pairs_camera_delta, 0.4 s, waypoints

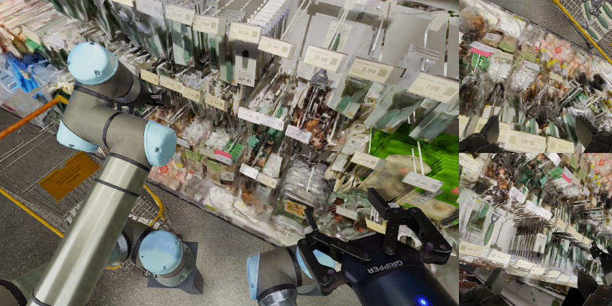R 153 71 343, -12 -56 82, -95 30 7, 88. L -243 -147 743, 2 5 100, -100 -4 2, 88. Camera 1822, 1 -56 -83

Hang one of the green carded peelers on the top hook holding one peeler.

R: position x=+11 y=+22 z=-20 rotation rx=+2.6 ry=-1.2 rz=-0.3
